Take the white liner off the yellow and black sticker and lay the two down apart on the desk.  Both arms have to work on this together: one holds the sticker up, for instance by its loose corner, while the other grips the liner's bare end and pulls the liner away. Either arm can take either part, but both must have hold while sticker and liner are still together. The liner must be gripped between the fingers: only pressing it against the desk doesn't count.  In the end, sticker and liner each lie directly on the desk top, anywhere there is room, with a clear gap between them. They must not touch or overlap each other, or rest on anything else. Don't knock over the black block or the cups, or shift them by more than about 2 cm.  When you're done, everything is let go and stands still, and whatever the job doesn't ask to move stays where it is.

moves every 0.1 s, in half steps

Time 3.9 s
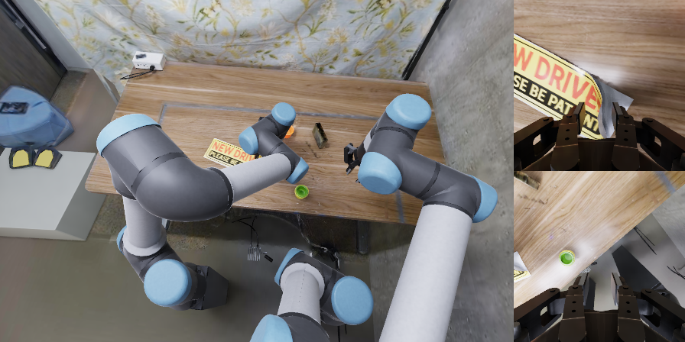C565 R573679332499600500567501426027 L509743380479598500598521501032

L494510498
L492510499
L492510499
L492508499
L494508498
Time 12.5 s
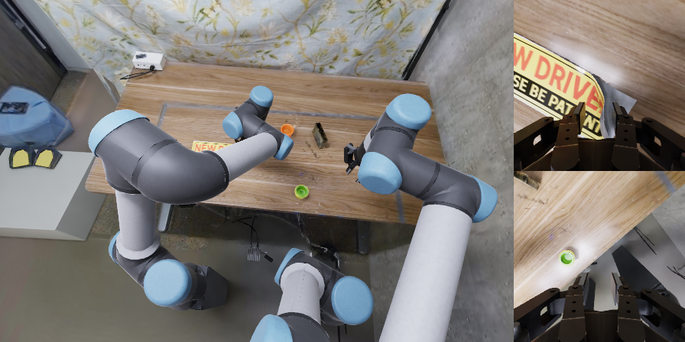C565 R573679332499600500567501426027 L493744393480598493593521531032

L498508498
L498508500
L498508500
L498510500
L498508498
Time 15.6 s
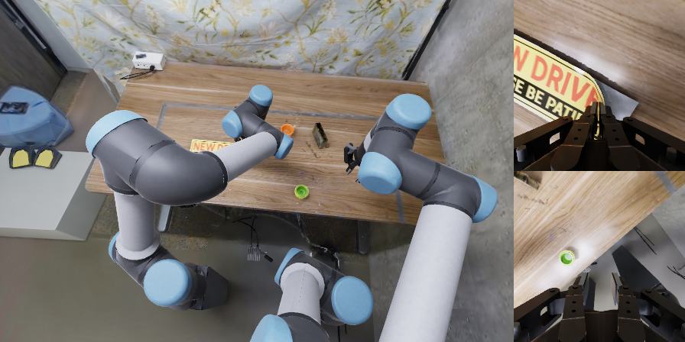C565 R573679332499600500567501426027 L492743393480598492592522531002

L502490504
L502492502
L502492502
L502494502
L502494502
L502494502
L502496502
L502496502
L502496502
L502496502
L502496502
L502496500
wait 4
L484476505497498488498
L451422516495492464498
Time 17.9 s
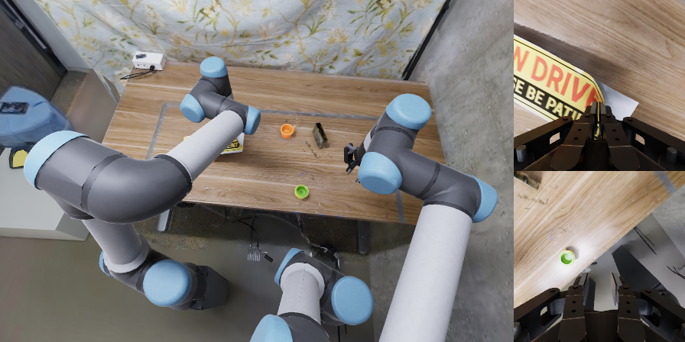C565 R573679332499600500567501426027 L480721397511599490593493536002

hold
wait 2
R497504508500498502500
R484512529503492508500
R469524561507486517500
R449534594510478527500
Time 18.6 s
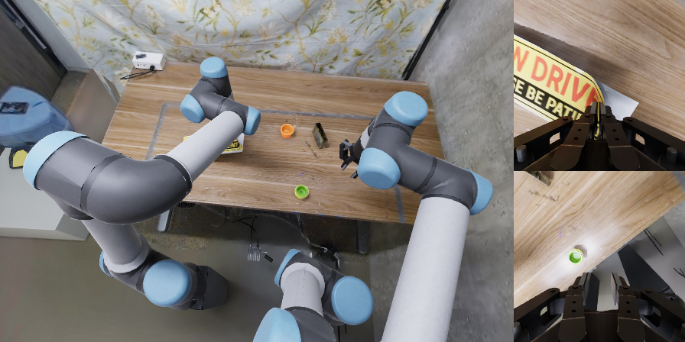C565 R570682339492600502570507429027 L480721397511599491593493537002

R429544620515472535500
R408554638517466541500
R391562645520462547500
R375568648522460550500
R363572643524460552500
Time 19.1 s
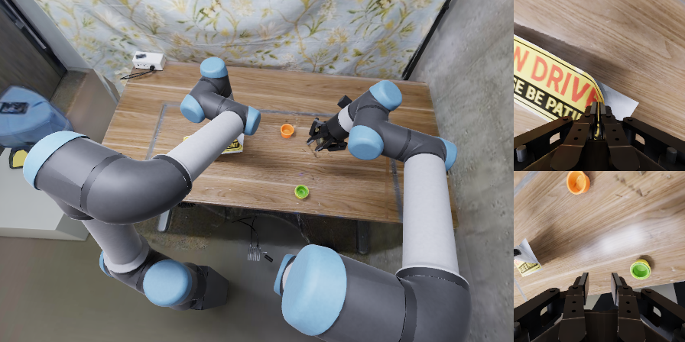C565 R547696370456590508578542454027 L480721397511599491593493537002

R352576634526462554500
R349576618526466554500
R351574602524468552500
R360570581524472550500
R373566564522476546500
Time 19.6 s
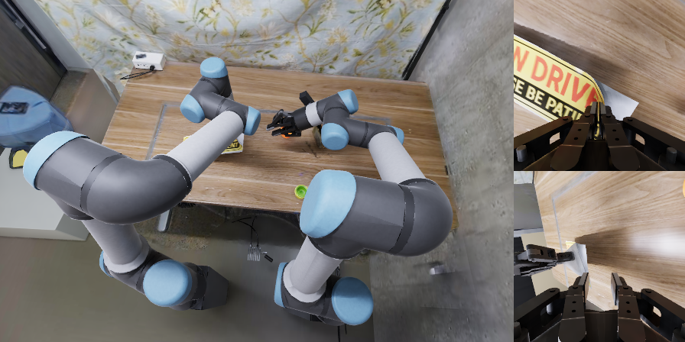C565 R513713393422562508560578484027 L480721397511599491593493537002

R387560547519482541500
R408550533517486533500
R431538519512490525500
R459522511507494515500
R482510505502496506500
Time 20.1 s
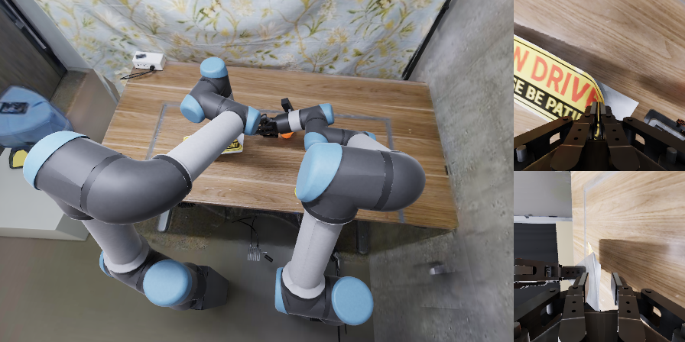C565 R497722399410543505543590497027 L480721397511599491593493537002

R496502502
hold
hold
hold
R488506503501500512500
R478512504502500522500
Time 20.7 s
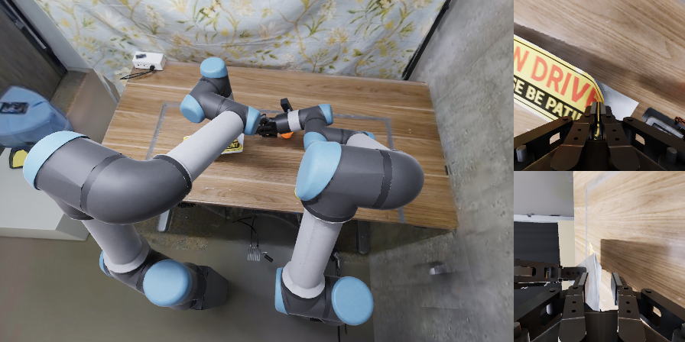C565 R495722400408539505539592498027 L480721397511599491593493537002

R474516504502500528500
R474514502501500516500
R472514500500500506500
R468512498
R476512498
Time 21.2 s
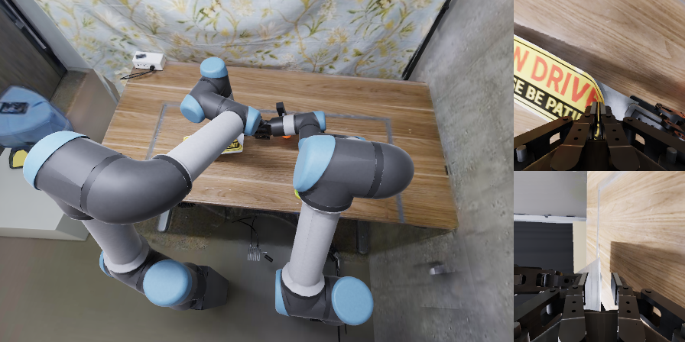C565 R489725400405531506531595499027 L480721397511599491593493537002

R484508497
R490506497
R494504496498500500473
R498504498498500500473
R500504498498500500475
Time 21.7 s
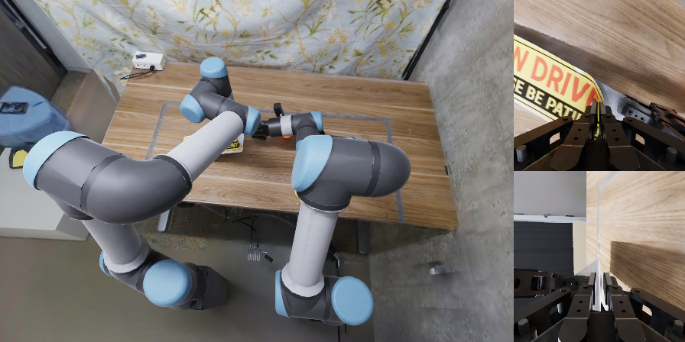C565 R488725400405531505531595499006 L480721397511599491593493537002

R500502498500500500490
hold
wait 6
R500502500
R500504500
R502506500498500502498 L500500502
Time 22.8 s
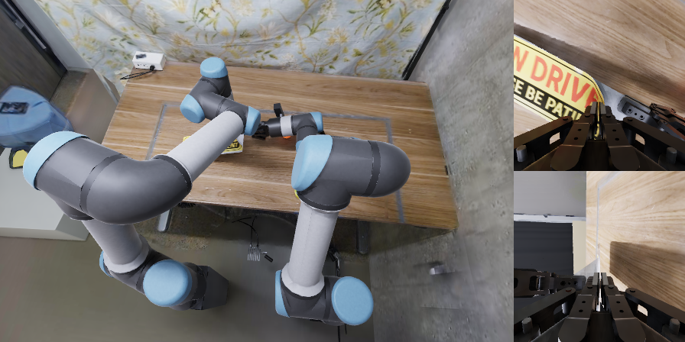C565 R488726400405531505531595499002 L480721397511599491593493537002

R502508500 L500498502
R502510500 L500496502
R502512500500500502498 L498494502
R506514500 L498490502
R508518499500500504498 L496488502
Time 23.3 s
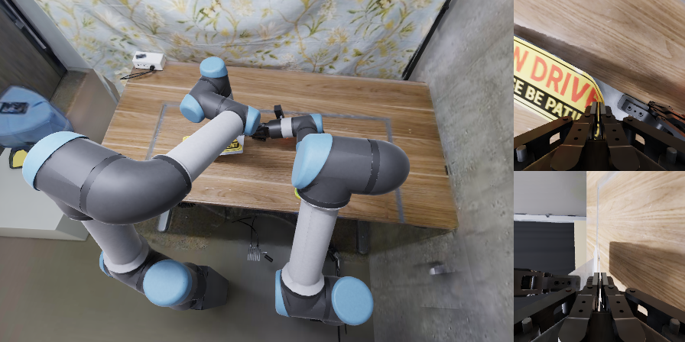C565 R488728400404529505529596499002 L480720397511599490593493536002

R503518490 L499488514
R498518480 L500492526
R498514474500502502498 L500494532
R498512476 L500496528
R498510480 L500498526
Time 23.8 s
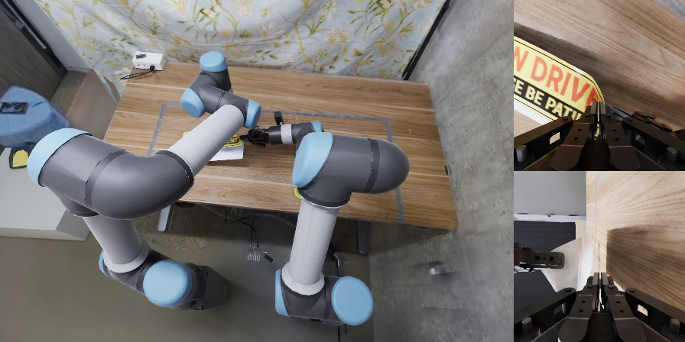C565 R488731395404527506527596499002 L480719401511599491593493536002

R499508482 L500498524
R499506484 L500500522
R499506484 L499500518
R499504488 L499500516
R497502488 L499500516
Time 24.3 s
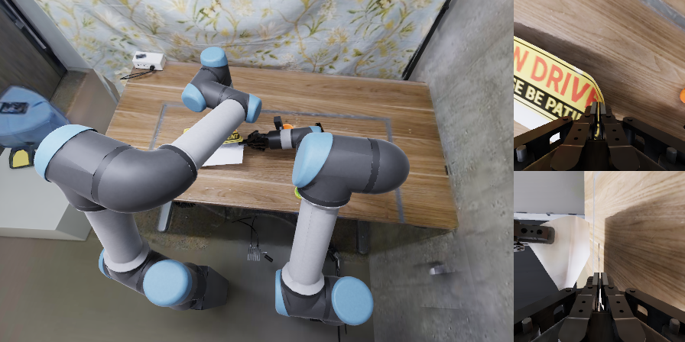C565 R487733392404527506527596498002 L480719405512599491593493536002

R497502490 L499500514
R499502490 L499502514
R499500492 L499502512
R499500492 L499502512
R500500494 L499502510
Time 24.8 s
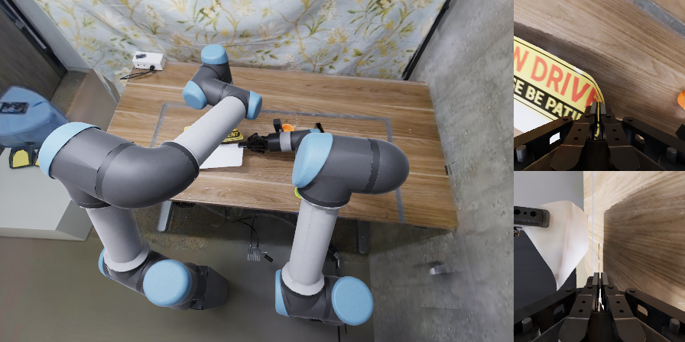C565 R487734389404527506527596498002 L480719408512599491593493536002

R500500494 L499500510
R500498494 L499500510
R500498494 L499500510
R500498496 L499502508
R500500496 L499502508
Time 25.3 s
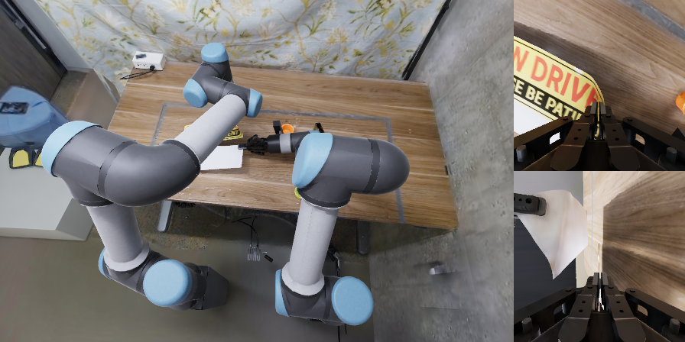C565 R487735388404527506527596498002 L481719409512599491593493536002

L499502508
R500500496 L499502508
R500500496 L499502508
R500500496 L498502506
R500498496 L499502508
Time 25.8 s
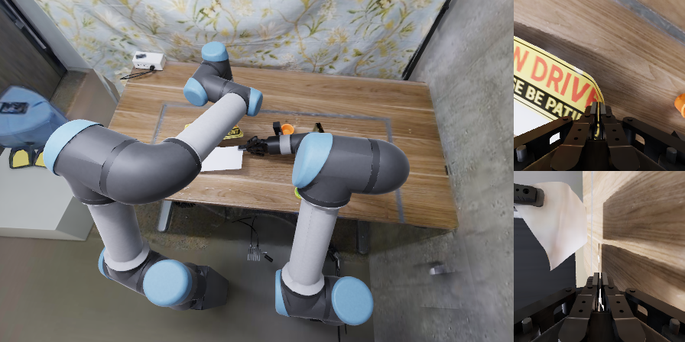C565 R486735387404527506527596498002 L481719411512599491593493536002

R500498496 L499502508
R498500496 L499500508
R498500496 L498500506
R500498498 L498500504
L498502504
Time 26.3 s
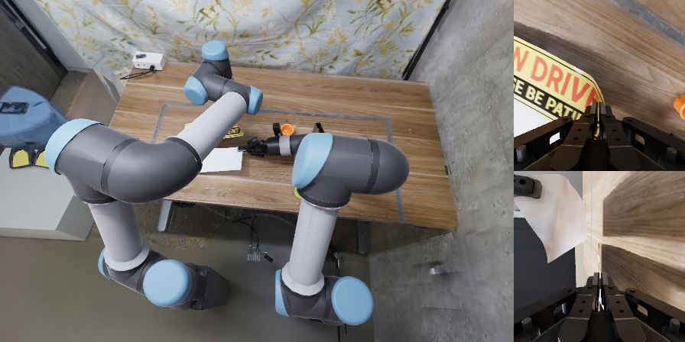C565 R486736386404527506527596498002 L481719412512599491593493536002

L498502502
L498502502
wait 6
L496530522499500510498
L491598569501500536498
L488658607503500558498
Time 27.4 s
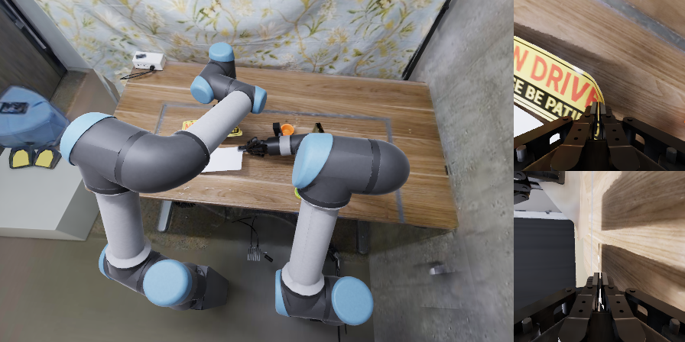C565 R486735386404527506527596498002 L479729419499600491593505537002

L493648597504502554498
L498578550502502528498
L503520512501500508498
L504498498
L504498500
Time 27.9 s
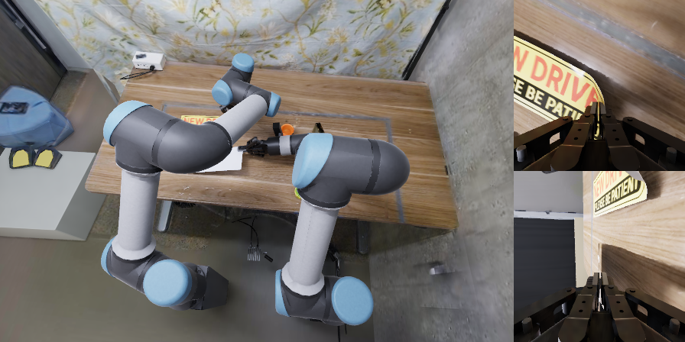C565 R486735386404527506527596498002 L478743428480598492591521537002

hold
L504500500
hold
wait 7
R500502500498500500540 L500506500
R498502500498500500540 L500514500
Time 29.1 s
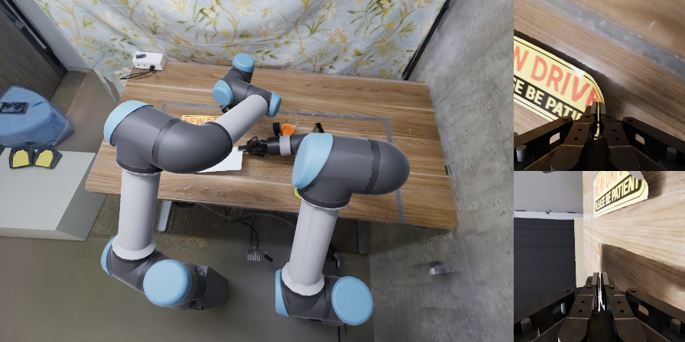C565 R486735386404527506527596498010 L479744429480598492591521537002

R498504500500500498540 L500516498
R498508500500500494540 L500516498
R496512498499500492540 L500510498500500500540
R494512498497500490540 L500506498500500500540
R494512496499500492534 L498502498500500500540
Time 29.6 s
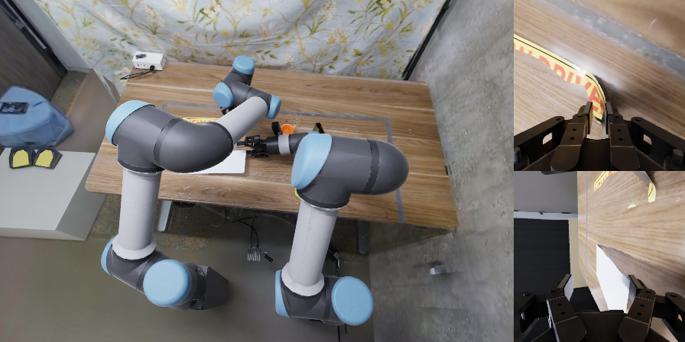C565 R486736387406532506532595498068 L479746428481598492591521537022

R494512496497500490522 L498502498500500500527
R494512496499500492511 L500494500500500500514
R494512496497500490500 L502488500
R494512496499498492500 L502478500
R494514496497498490500 L504472502
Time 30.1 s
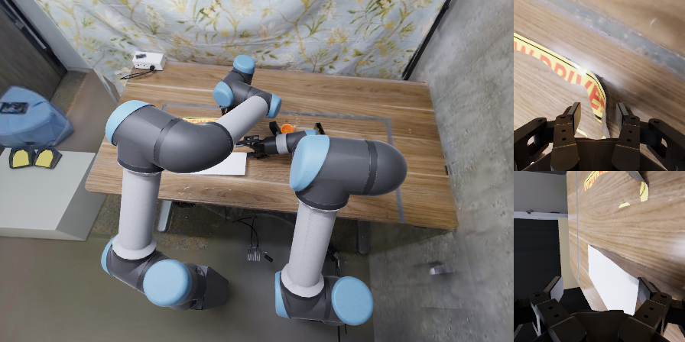C565 R485739387408539506539592498085 L479744428480598492591521537042

R506512498499500482500 L506464504
R518510497498500474500 L508462505
R524506496498500472500 L506460506
R524504494498500474500 L506462506
R524504496498500476500 L506462504
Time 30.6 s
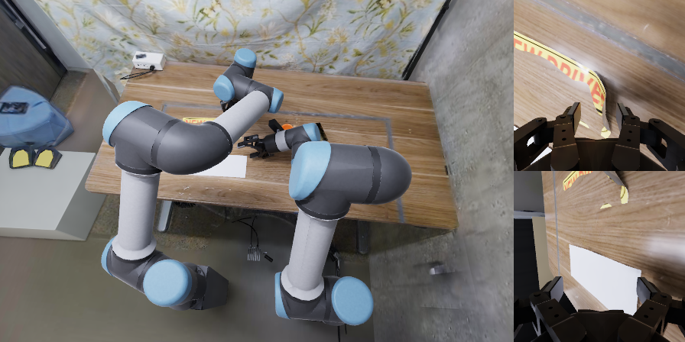C565 R490740386417556505555583497085 L480738429480598492591522536042

R524502496498500478500 L508464503
R516504497499500484500 L506470504
R510490495499500492500 L506470504
R508480495 L506468504
R508470495 L506464504
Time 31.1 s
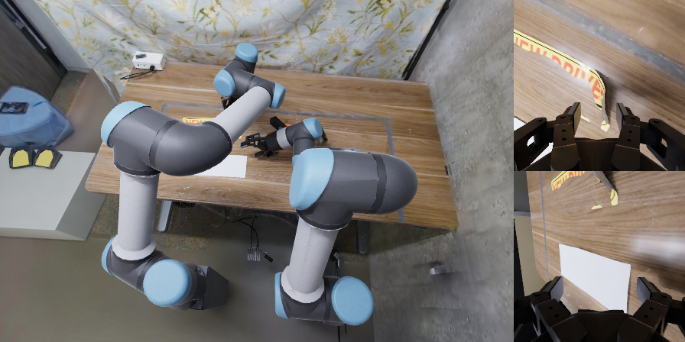C565 R494738386422563505563578496085 L481733429480598492591522536042

R510470497 L506464504
R510470499 L506464504
R512470499 L506464504
R510476499 L506470504
R504486500 L504480502
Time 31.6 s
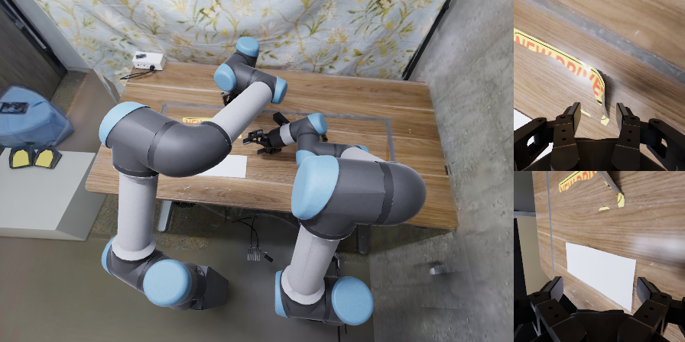C565 R496732386422563505563578496085 L482728430480598492591522536042

L502488502
L500490502
L500490502
L500490502
L500490502
L500490502
L500494500
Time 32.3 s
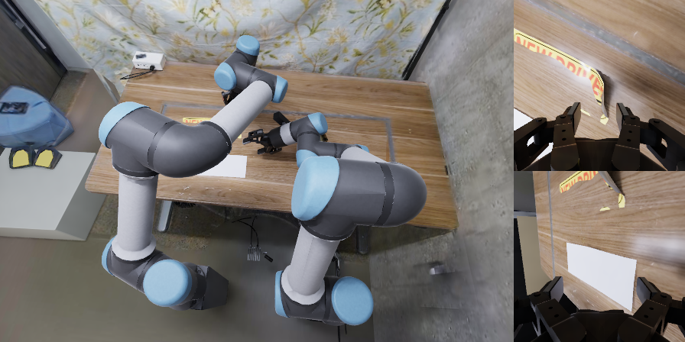C565 R496732386422563505563578496085 L483727430480598492591521537042

hold
hold
hold
hold
hold
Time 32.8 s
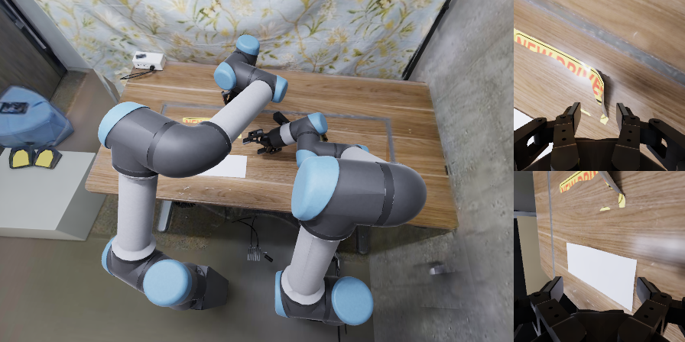C565 R496732386422563505563578496085 L483726430480598492591521537042

hold
hold
hold
hold
hold
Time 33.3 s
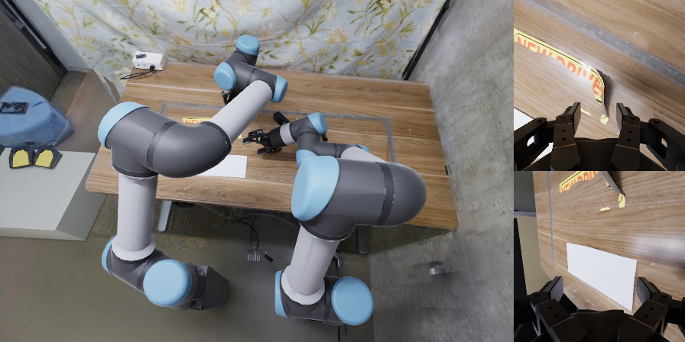C565 R496732386422563505563578496085 L483726430480598492591521537042

hold
hold
hold
hold
hold
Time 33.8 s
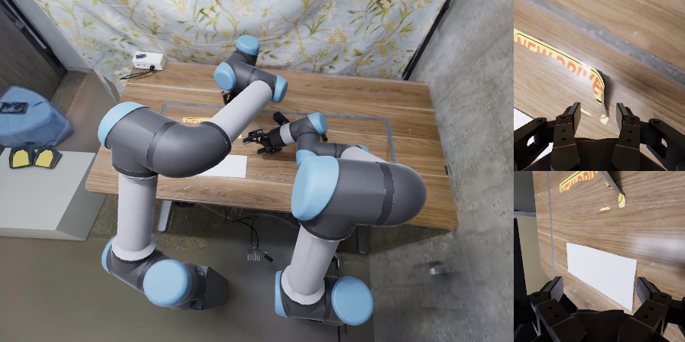C565 R496732386422563505563578496085 L483726430480598492591521537042

done
